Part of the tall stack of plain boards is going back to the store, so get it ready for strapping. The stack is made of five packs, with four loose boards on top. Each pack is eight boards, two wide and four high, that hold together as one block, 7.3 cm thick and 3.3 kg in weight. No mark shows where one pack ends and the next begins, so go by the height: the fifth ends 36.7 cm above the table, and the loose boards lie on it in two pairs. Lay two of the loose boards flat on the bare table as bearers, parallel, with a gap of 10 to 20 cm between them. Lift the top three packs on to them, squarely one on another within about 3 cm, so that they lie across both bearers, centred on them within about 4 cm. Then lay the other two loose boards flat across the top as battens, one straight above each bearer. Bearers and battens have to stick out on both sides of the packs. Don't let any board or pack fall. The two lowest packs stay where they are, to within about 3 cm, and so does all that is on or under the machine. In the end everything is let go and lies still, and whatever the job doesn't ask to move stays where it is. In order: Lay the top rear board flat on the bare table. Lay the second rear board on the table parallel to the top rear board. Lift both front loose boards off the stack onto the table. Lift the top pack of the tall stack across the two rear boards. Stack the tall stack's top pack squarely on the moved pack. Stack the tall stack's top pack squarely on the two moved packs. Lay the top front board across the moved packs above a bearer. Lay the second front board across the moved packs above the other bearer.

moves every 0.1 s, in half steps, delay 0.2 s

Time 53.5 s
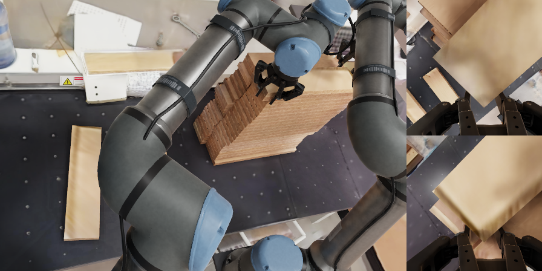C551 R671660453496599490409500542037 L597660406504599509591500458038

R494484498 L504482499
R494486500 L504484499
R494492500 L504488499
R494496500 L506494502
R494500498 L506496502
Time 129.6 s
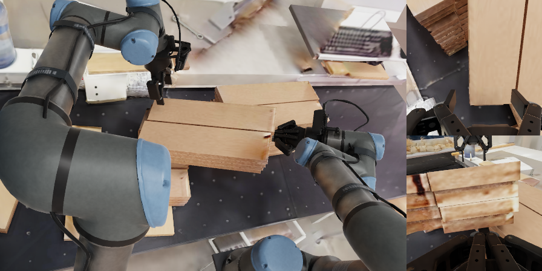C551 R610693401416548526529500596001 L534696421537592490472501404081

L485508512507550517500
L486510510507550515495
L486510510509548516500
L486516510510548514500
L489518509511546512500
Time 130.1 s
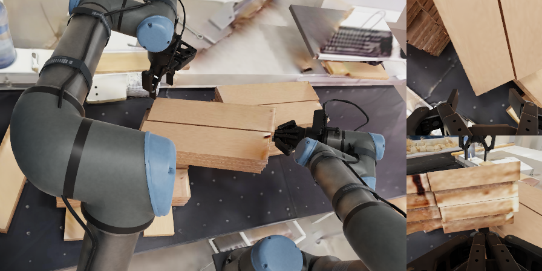C551 R610693401416548526529500596001 L531697424520597485438501422074

L491526507509540510500
L494530504508532507500
L496546501504522506500
L498556499503516503500
L501552498501508503500
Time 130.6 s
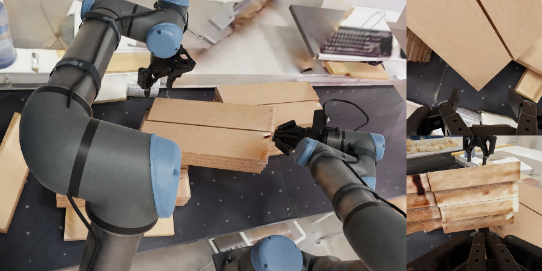C551 R610693401416548526529500596001 L529702425509599488418500443074

L501542498
L500522500
L498514499
L498506499
L498506499
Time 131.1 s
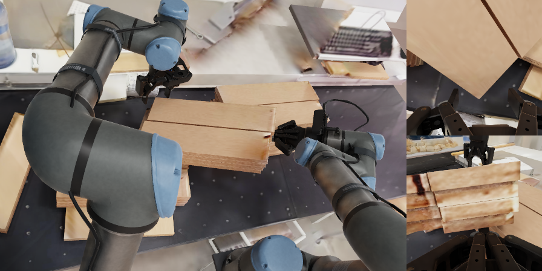C551 R610693401416548526529500596001 L529709425507599489416500446074

L500504500
L500504500
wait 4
L499504497
R501502498 L499506496
L501508492
L503504492
L503502492
R500500500499500502499 L502500494
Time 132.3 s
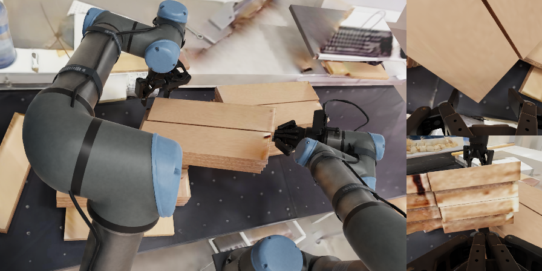C551 R610693401416548526529500596001 L529711424507599488416499446074

R498500499499498502499 L499500496
L499500496
R498498499500496500499 L498500495501498498500
R496496499 L498500493
R496496499500494500499 L498500493
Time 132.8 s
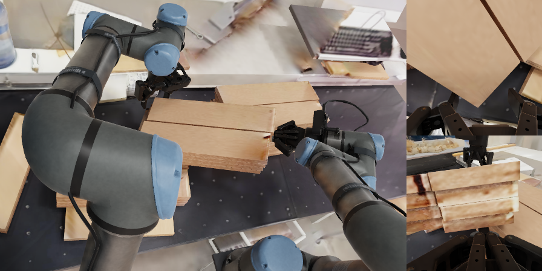C551 R610694401415547525528501596001 L529712423507599489416500446074

R496496501 L500500494500498500500
R496496501502494501499 L500500494
R496496501 L500502494
R496496499500496500499 L498502493500498500500
R496496499500496500499 L498502495
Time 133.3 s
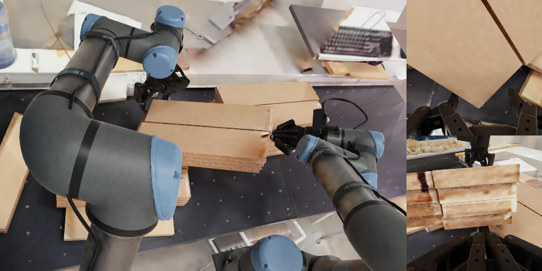C551 R609693401415547522525500597001 L529714422508599488417500444074

R496498499 L498500495
R496498501 L499498496503498499500
R497498501 L501496498
L501496498
hold
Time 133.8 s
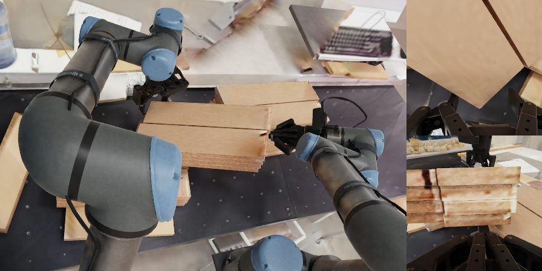C551 R609693401414547521523500597001 L528714421508599489418500443074

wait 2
R496498499 L498498499
R494498498499498502499 L496500499
R489498494 L492504499
R487500494 L490510499500502500500
R484498492 L486512497
R484500492 L486514497
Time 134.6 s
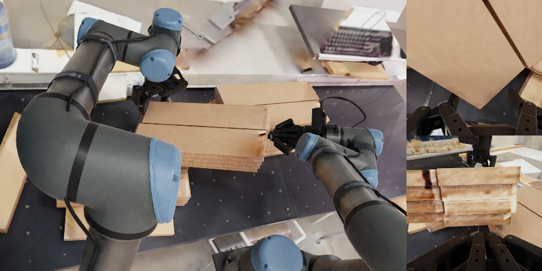C551 R607693400414547520523500597001 L527715420508599489418501443074

R484500492 L484512497
R486500493 L486508497
R486500493 L486504497499502502500
R484500490 L484502497
R482502490500498500499 L482500496
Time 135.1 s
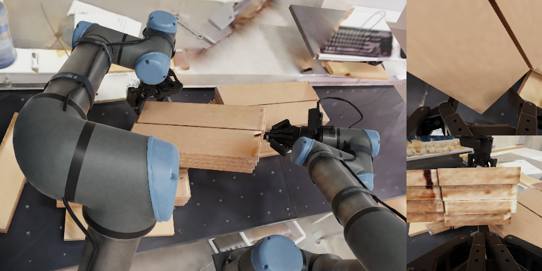C551 R604692399414547520523500597001 L525717420508599489417501444074

R481504489 L480500497500502500500
R481506489 L480500497
R481508489 L480500495
R482508490 L480500495500502500500
R483508488 L482500496
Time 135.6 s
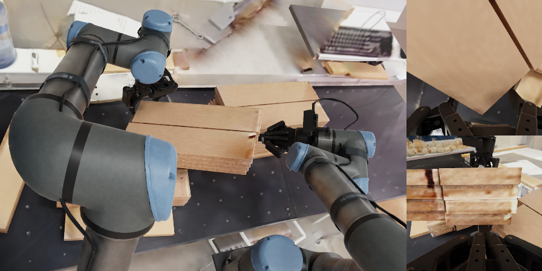C551 R600693396414547519522500598001 L521717419508599488416500445074

R483508488 L482500496
R483508488500498500499 L483500494500502500500
R484510490 L482500496
R485510488 L482500496
R485510488 L484500497
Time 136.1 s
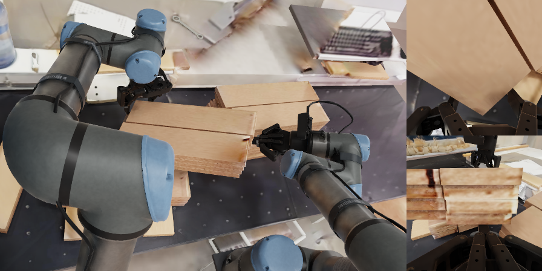C551 R597696394414547519521500598001 L517717418508599488415500447074

R485510488 L483500494500502500500
R486510491 L484500497
R486510491 L484500497
R486510491 L484500497502502501500
R487510489500498500499 L485500495
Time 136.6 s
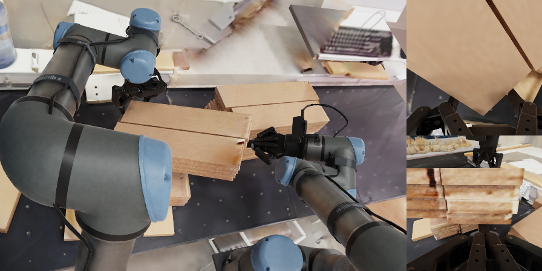C551 R594698392414547519521500598001 L514717417508599488415500448074

R487510489 L485500495
R486510491 L486500497499502502500
R486508491 L484500497
R486508491 L486500497
R486506491 L484502497
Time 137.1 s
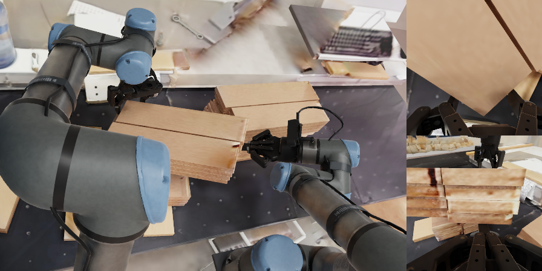C551 R591700390413547518520500598001 L511716416507599488414500449074

R486506491 L487502495500502500500
R486506491 L484500497
R486506491 L487500495
R486504493500498500499 L484500497
R486504493 L487500495500502500500
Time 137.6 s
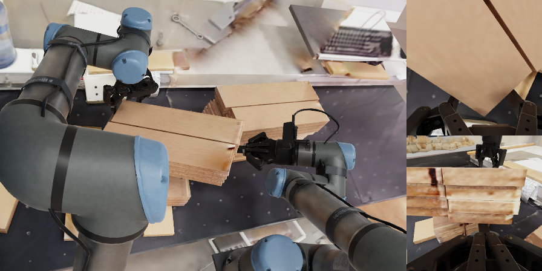C551 R588701388413547518520500598001 L508717416507599488413500450074

R487502494 L486500497
R488502492 L489500496
R491500495 L491502497
R491500495 L492502497
R496500499 L496500501
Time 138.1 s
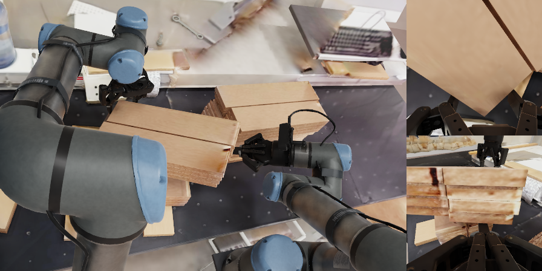C551 R585702386413547517520500598001 L506717415507599488413500451074

hold
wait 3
R500504500 L498500499
R501506498
R499512496 L496500499
R499516496 L496502499500502500500
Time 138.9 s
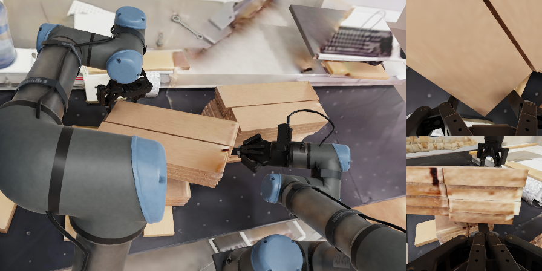C551 R585702386413547517520500598001 L505717415507599488413500451074

R499524496 L495500496
R500526494 L495500496
R500528494499498502499 L495500496
R498528493 L495500496
R498528493 L497500497
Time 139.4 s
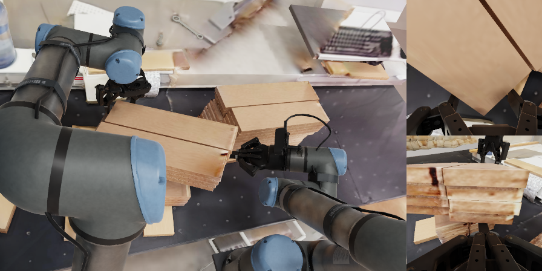C551 R585707385413547517519500598001 L504717414507599488413500451074

R498526493 L495500496
R498526495 L497500497
R498526495 L495500496
R498524495 L497500497
R498524495 L498500495500502500500
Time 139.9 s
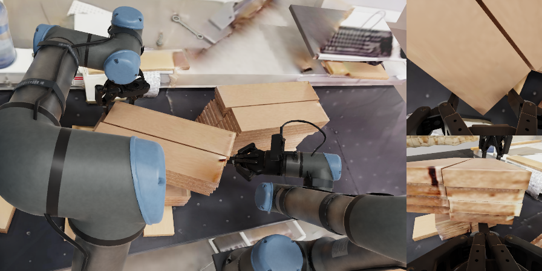C551 R584713384413546517519500598001 L503716414507599488413500451074

R498522495501500503499 L497500497
R498522495 L497500497
R498520495 L497500497
R498520495 L497500497
R496520494 L497500497
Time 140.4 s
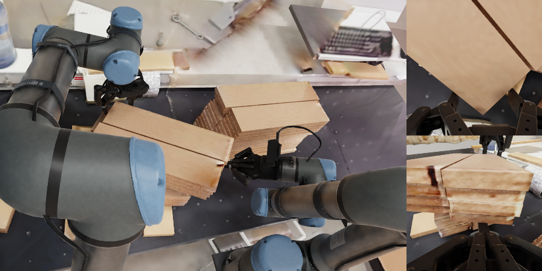C551 R584718383412545517519500598001 L503716413507599488412500452074

R497520497 L497500497
R495520496 L497500497
R497520497
R496518494 L497500497
R497518497500498500499
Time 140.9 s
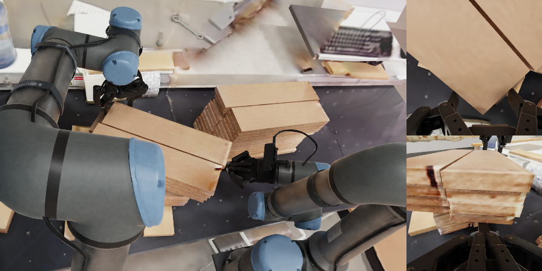C551 R583722382412545517519500598001 L502716413507599488412500452074

R497518497 L499500497
R497518497 L499500497
R495516496 L497502497500502500500
R495516496 L497502497
R495516496
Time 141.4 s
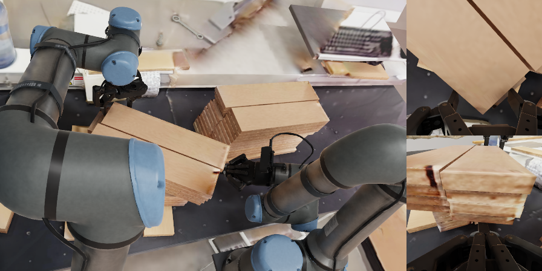C551 R583726382412545516518500598001 L502716412507599488412500452074

R497516497 L499500497
R495518496499500502499
R497518497 L499500497
R495516496 L499500497
R495514496 L497500497
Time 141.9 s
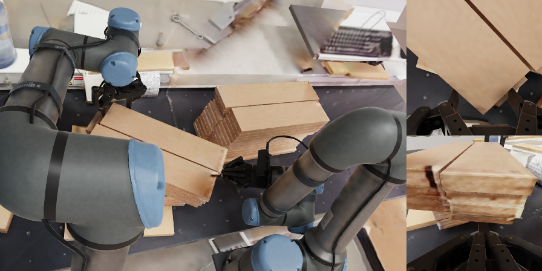C551 R582730381412544516518500598001 L502716412507599488412500453074

R495516496
R495516496
R495516496 L499500497
R495514496
R497514497
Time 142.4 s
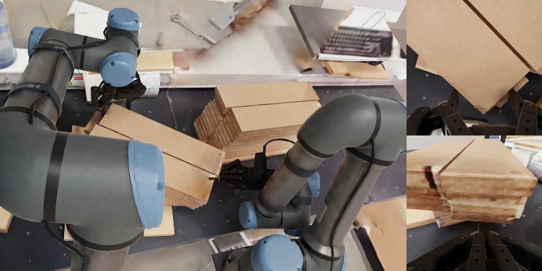C551 R581733381412544516518500598001 L501716411507599488412500453074

R497512497 L498500499
R499512497
R500514500
R500512500
R500512500
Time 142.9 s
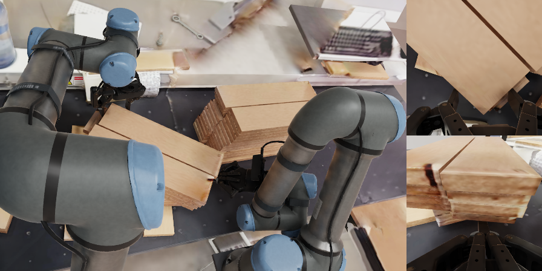C551 R580735380411544516518500598001 L501716411507599488412500453074

R500508500
R502506501
hold
hold
hold
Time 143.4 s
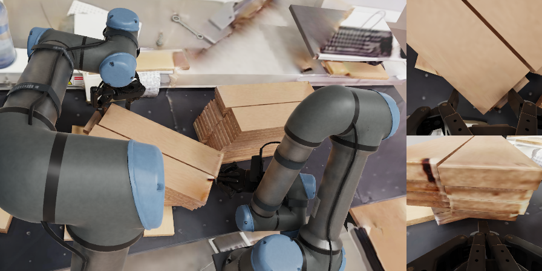C551 R580736380412544516518500598001 L501716411507599488412500453074

hold
R506502500
R513502500500498500499
R517500500499498497499 L500500500
R518498502 L499500502
R530490506498504493499
